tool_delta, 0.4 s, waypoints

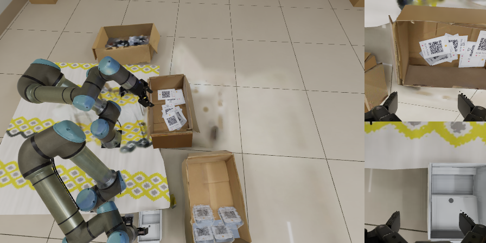R -252 1089 -136, 0 100 0, 100 0 7, 88. L -168 801 522, 46 88 4, -14 3 99, 88. Camera 1218, 0 90 43, 100 0 0

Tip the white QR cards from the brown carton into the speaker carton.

R500500500500500500500 L532543560490515448500
